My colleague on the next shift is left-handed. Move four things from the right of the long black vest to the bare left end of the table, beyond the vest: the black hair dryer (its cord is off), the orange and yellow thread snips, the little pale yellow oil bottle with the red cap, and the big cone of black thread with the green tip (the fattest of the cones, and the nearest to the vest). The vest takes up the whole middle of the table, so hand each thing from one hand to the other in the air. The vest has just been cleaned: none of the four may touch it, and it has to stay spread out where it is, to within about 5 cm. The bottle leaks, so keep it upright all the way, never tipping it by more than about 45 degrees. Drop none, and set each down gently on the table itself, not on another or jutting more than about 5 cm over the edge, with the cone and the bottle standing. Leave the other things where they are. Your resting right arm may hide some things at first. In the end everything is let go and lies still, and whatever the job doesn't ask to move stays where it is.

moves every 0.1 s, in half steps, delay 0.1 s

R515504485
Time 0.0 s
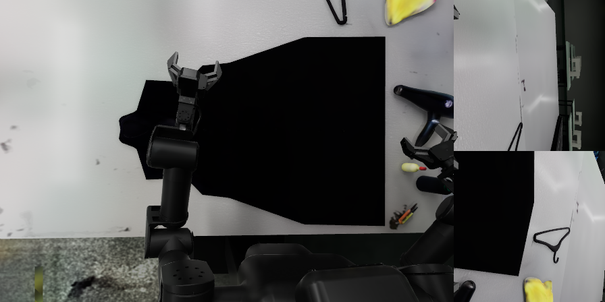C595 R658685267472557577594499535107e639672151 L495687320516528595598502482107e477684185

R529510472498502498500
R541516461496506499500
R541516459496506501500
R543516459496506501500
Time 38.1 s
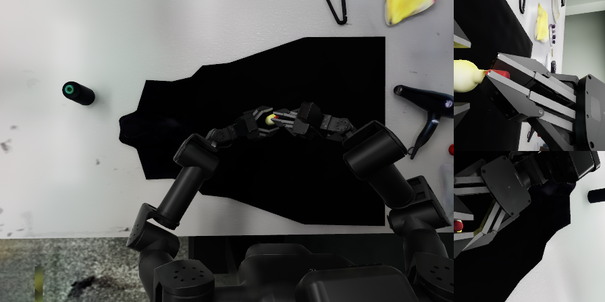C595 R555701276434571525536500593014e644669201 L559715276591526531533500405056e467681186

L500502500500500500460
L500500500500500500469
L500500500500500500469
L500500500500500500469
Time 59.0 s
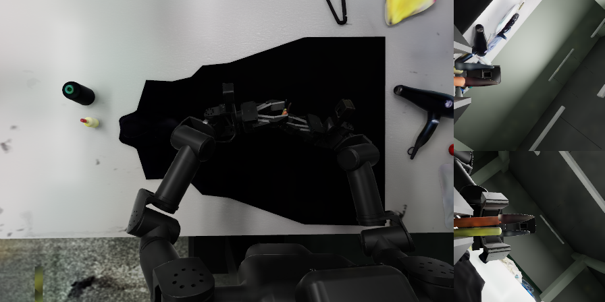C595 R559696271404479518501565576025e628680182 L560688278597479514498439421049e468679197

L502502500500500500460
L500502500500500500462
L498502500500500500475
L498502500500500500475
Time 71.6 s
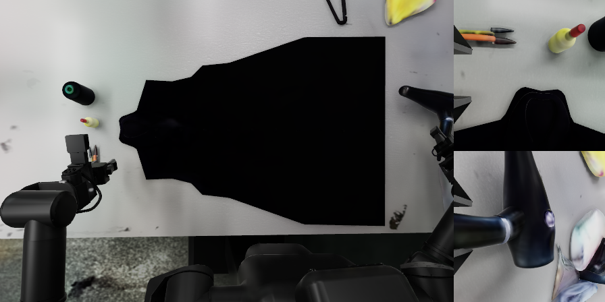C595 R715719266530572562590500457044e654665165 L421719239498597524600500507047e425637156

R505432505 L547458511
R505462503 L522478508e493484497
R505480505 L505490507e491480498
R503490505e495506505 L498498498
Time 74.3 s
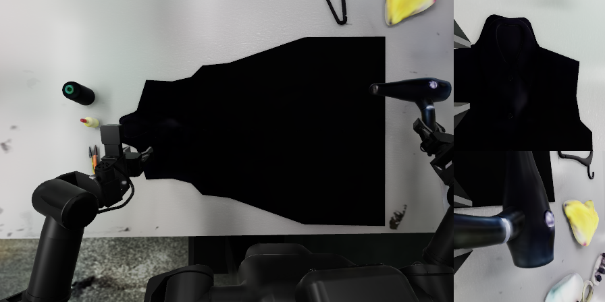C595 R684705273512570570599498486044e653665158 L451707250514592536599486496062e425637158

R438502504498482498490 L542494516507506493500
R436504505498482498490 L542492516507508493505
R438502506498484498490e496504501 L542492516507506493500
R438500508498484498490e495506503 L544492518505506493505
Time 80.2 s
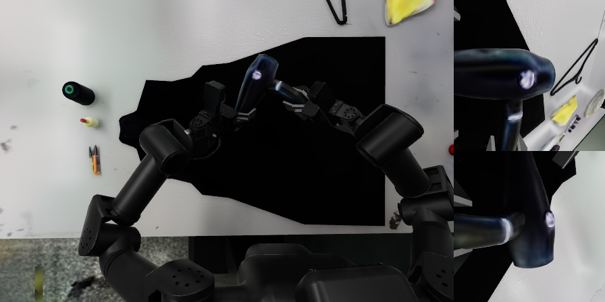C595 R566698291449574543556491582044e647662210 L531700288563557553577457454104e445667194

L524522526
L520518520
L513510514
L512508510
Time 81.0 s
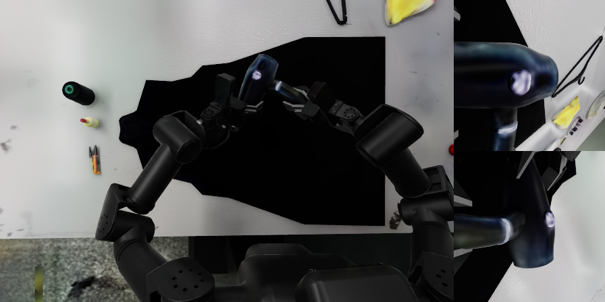C595 R566698291449574543556491582044e647662209 L537707294563557552577456454104e453671200

L510508508
L507506507
L503502504502500500460
L500498502502500500460
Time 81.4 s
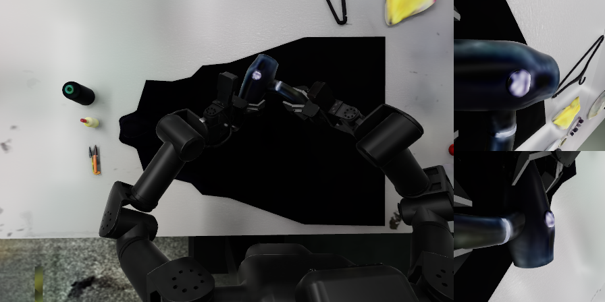C595 R566698291449574543556491582044e647662209 L539708295563557553577456454101e454671201

L500498500500500500460
L500500500500500500460
L500500500500500500460
L500498500500500500460
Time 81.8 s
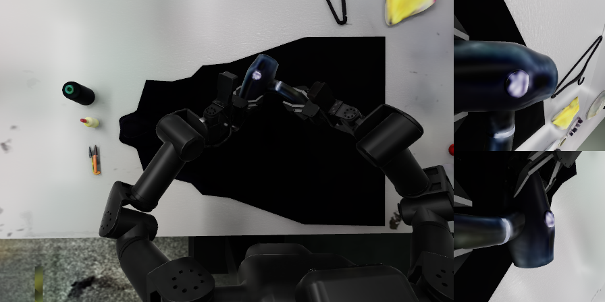C595 R566698291449575543556491582044e647662209 L538708296563557553577457454073e454671201

L502498500500500500460
L502500500
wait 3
R500500502500500500522
R500500502500500500522
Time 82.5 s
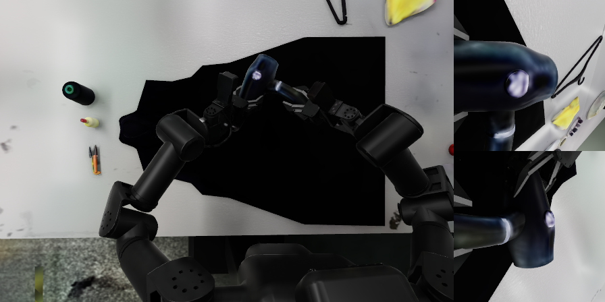C595 R566698291449574543556491582044e647662210 L538708296563557553578457454073e454671201

R500500500500500500520
R504504497498502498506 L497494505
R504504499 L497494505
L498494502
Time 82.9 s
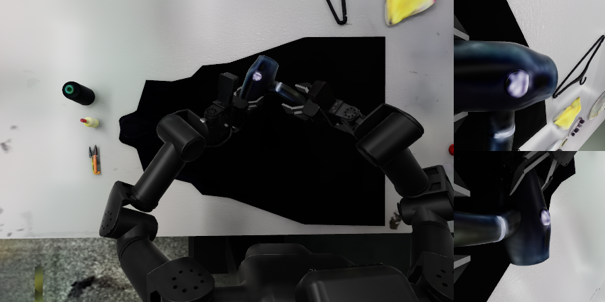C595 R566698292449574543556491582064e646662210 L539709295563557552578457454073e454671201

hold
hold
R509480492 L479494508500498500490
R516458487 L460490516500496500490
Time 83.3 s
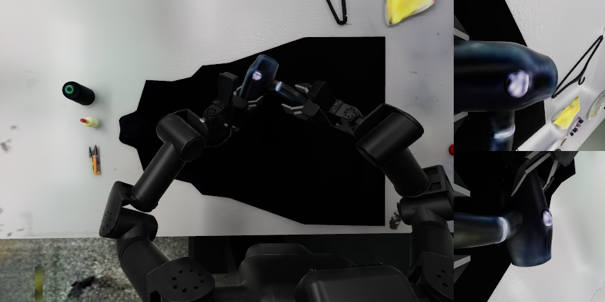C595 R566698291449575543556491582064e647662210 L538708295563557553577457454073e454671200

R526438487502500502507 L448492506498490502490
R534434485502500502507 L451498487496488503490
R530450488502500500505 L465502480498490502490
R534466487502500498508 L463500479498488502490
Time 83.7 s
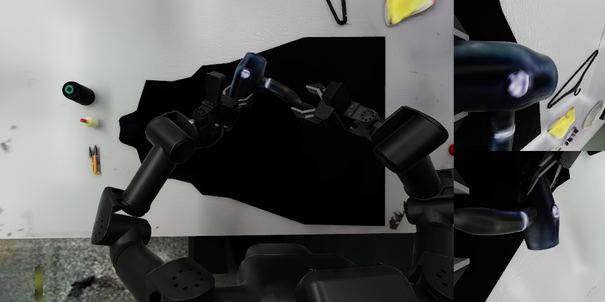C595 R571687288448574542556492582070e650659209 L529707296559558556581457460073e450669197

R542472484502500500507 L454498473496486503490
R552478486502502500513e550464474 L445498468497484505490
R552486484500502500509e553460469 L447498468497482505490
R559490488500502498514 L449500467496482503490
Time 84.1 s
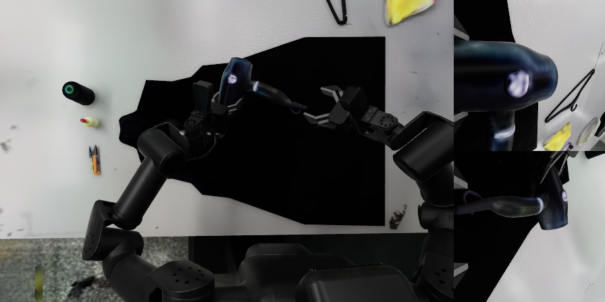C595 R580681284448574543556492582083e658654204 L518706290550561562586459471073e444667187

R556490485500500498510 L449500467496484503490
R554492483502500498514 L444500466497484505490
R554490483502500500509 L446500466497484505490
R550494484500500500512 L446502466497482505490
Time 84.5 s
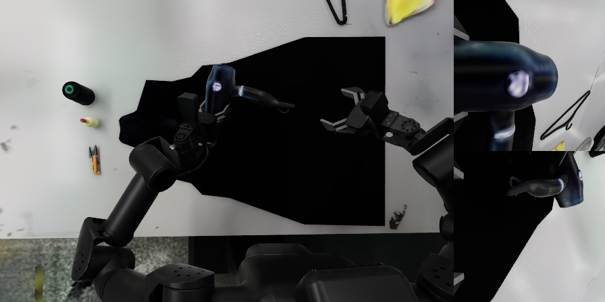C595 R589679281448574543556491583096e665648198 L509706285542563566590460481073e440665179

R548494486500502498508 L447500468497482505490
R527498491500502498505 L447500468495484505490
R509500496 L447500468495484505490
L446500466497484505490e496486448
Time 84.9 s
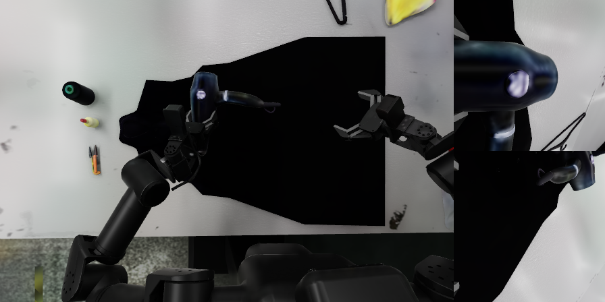C595 R596678279449574543556491582106e670643192 L498705279531566569592462494073e437661169

L446500466496482503490e499486445
L444500466496482503490
L447500468497482505490
L446500466497482505490
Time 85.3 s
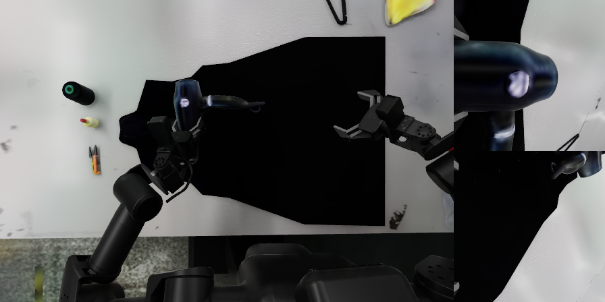C595 R596678279449574543556491582106e670643192 L487705273521567571593464506073e437657160

L446500466497484505490
L444500466495484505490
L447500468495482505490
L447498468497482505490
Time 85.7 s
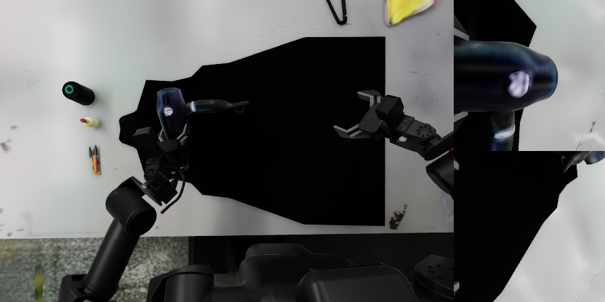C595 R596678279449574543556491582106e670643192 L477705266511570571593468518073e437654151

L447498468496482503490
L444500466497482505490
L444500466497484505490
L444500466495484505490
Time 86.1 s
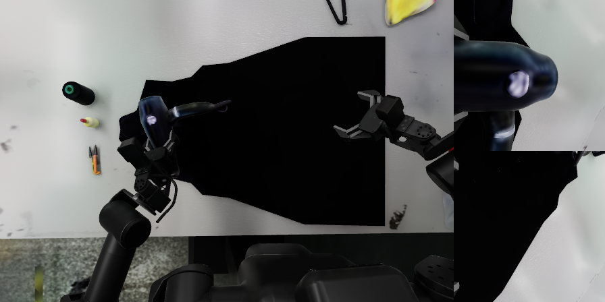C595 R596678279449574543556491582106e670643192 L466704260500571570590470530073e440651142

L445498468497482505490e523494463
L447498468497482505490e525496462
L446500466495482505490
L445498468495484505490
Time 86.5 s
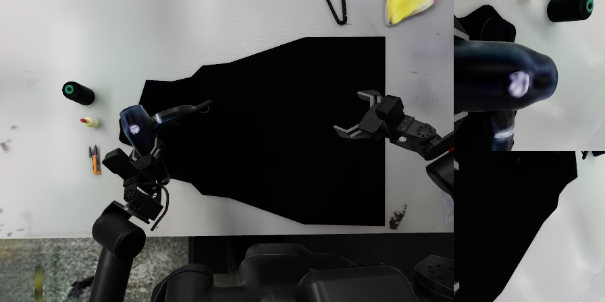C595 R596678279449574543556491582106e670643192 L455704254489573568587473542073e444649135

L445498468497484505490
L444498466497482505490
L446500466497482505490
L447498468497482505490
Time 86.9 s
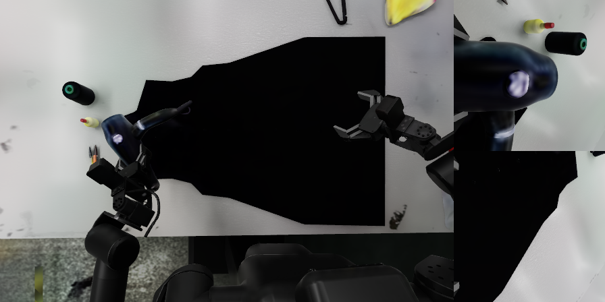C595 R596678279449574543556491582106e670643192 L444703248480574564582477553073e447646130

L444498466495482505490
L442498467495482505490
L442500467495482505490
L442500467497482505490
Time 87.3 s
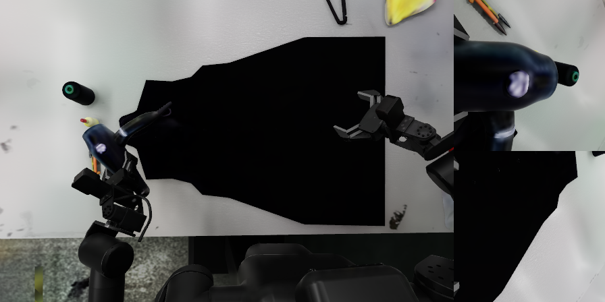C595 R596678279449574543556491582106e670643192 L434703241470575559575480563073e450644126

L442500467497482505490
L442500465495482505490
L444500464495482505490
L444500464495482505490e516504491
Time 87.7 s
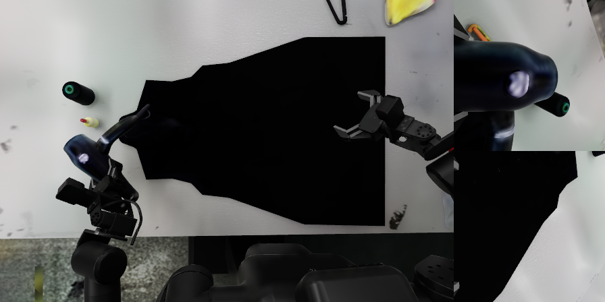C595 R596678279449574543556491582106e670643192 L423702235461575553567483572073e452643123

L442500465495482505490e517506493
L443498469497482505490
L443498469497482505490
L444498466497482505490
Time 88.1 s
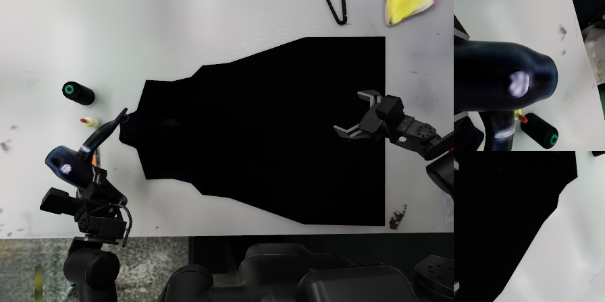C595 R596678279449574543556491582106e670643192 L412702229453575546558487581073e455644122

L442498467497482505490
L442504467495482505490
L442506467495482505490
L445510468495482505490
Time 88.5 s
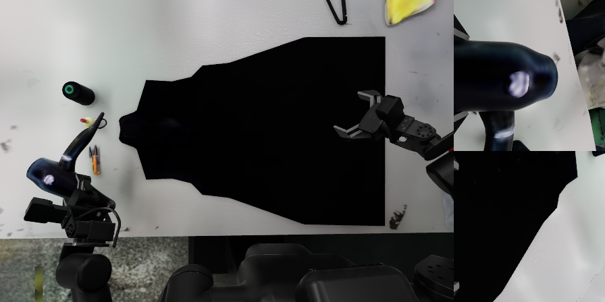C595 R596678279449574543556491582106e670643192 L401702222445575538547490587073e455644122

L445512468497482505490
L447518470497482505490
L445520470495480505490
L449528471495480505490
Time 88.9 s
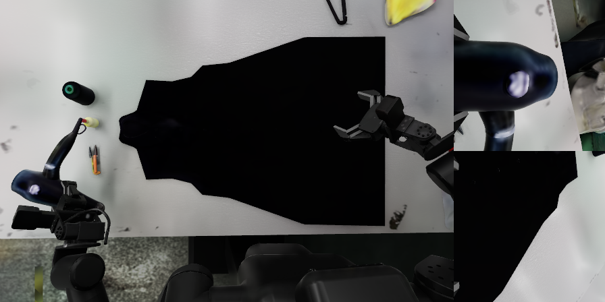C595 R596678279449574543556491582106e670643192 L389706215438574527534494594073e455647123

L452530475497482505490
L454534474495484503490
L454534474495484503490
L456538476497484505490
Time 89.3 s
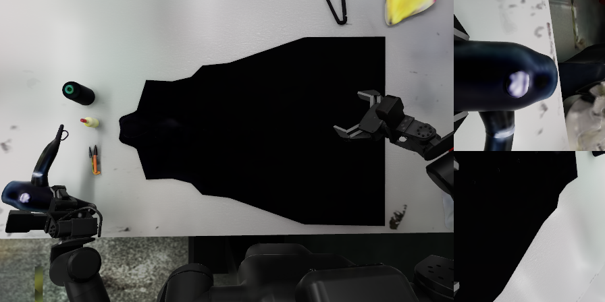C595 R596678279449574543556491582106e670643192 L381711211434573519524496597073e455650126

L458542476497484505490
L466548482496486503490
L471548485496490503490
L484532493496494501490
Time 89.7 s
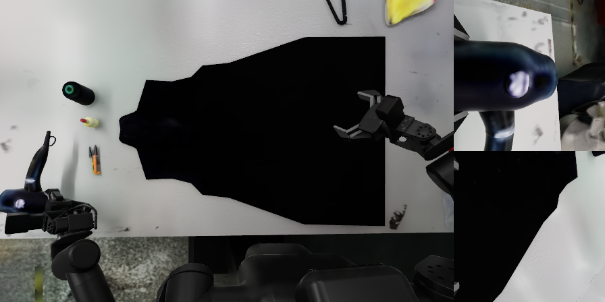C595 R596678279449574543556491582106e670643192 L373719206431571511513498599073e454655130

L491530496e507520515
L492530500e509522515
L495534495498498500490
L497526495
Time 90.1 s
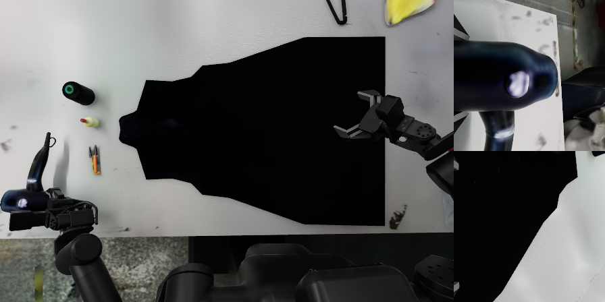C595 R596678279449574543556491582106e670643192 L371726206430571508511499599073e455659134

L497522496
L497518496
L499516496
L500512498
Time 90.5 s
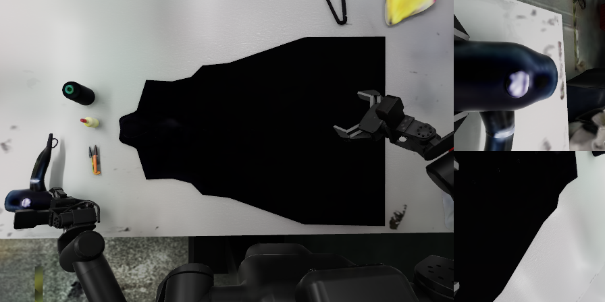C595 R596678279449574543556491582106e670643192 L371730205430571508511499599073e456660135

L500512498
L498512498
L498512498
L498508498
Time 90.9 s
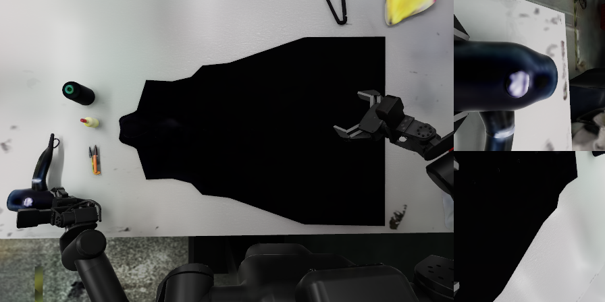C595 R596678279449574543556491582106e670643192 L371732205430571508511499599073e456661136

L500504498
hold
hold
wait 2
L498506498
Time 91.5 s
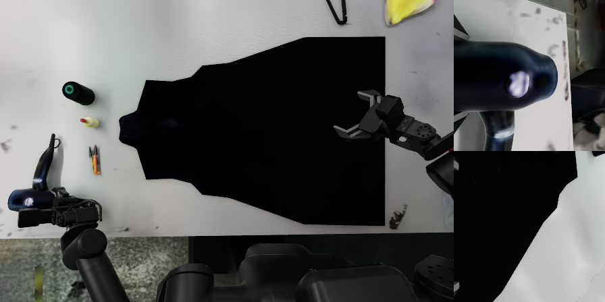C595 R596678279449574543556491582106e670643192 L371733205430571508511500599073e456662136

L498512498
L500512500
L500512502
L500512502
